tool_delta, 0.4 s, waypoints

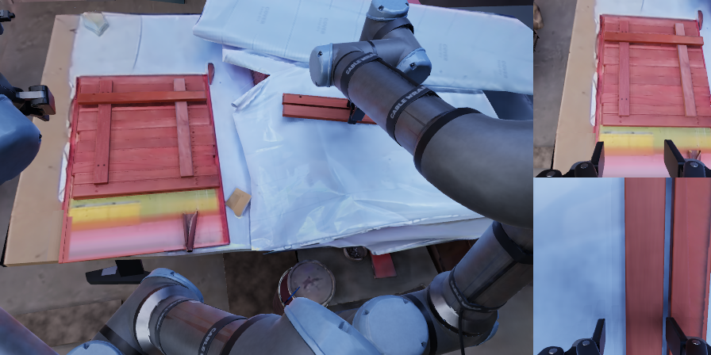R 293 734 678, 4 100 1, 8 -1 100, 56. L -338 480 395, -6 88 46, 98 -3 19, 55. Camera 908, 8 84 53, 100 -9 0

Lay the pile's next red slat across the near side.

R502500515500500500499 L500500500500500500501
